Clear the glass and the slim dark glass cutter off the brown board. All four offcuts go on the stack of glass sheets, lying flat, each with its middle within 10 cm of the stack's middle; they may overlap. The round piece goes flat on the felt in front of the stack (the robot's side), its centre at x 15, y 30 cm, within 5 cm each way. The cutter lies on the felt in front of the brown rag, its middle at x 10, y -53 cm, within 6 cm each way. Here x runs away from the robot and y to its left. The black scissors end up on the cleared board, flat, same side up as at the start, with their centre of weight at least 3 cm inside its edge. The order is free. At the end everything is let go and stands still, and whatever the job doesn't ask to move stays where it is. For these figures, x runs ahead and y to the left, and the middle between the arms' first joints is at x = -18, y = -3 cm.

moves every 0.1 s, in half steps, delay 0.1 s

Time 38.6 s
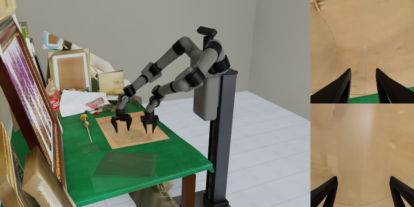C519 R450697684509598481410500457070e500619759 L491694672500600500599500512034e548596629

R535550527507502487500 L496518499
R535550527507502487500 L497514501
R535550527507502487500 L496514501
R535550527507502487500 L500516500
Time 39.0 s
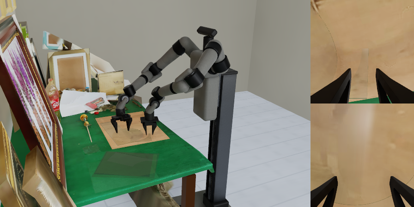C519 R450697684509598481410500457070e500619759 L491696672500600500599500513034e548598629

R535550527508502488500 L504514499498500499500
R535550527508502488500 L504512499
R535550527507502487500 L504510499498500499494
R535550527507502487500 L505510498498500499494
